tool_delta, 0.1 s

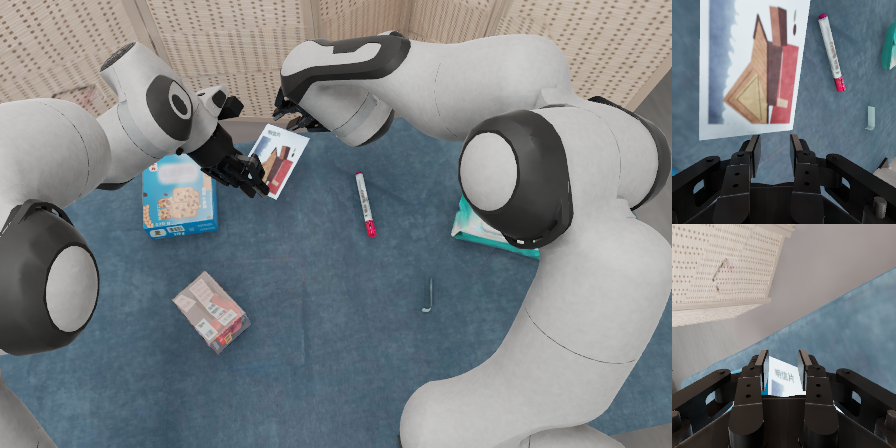R -97 878 649, -61 77 19, 73 64 -24, 28. L -152 884 494, 51 84 -20, 80 -54 -26, 28. Camera 999, 0 90 43, 100 0 0

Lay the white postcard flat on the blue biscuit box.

R472467534500501500501 L479477479498502503500
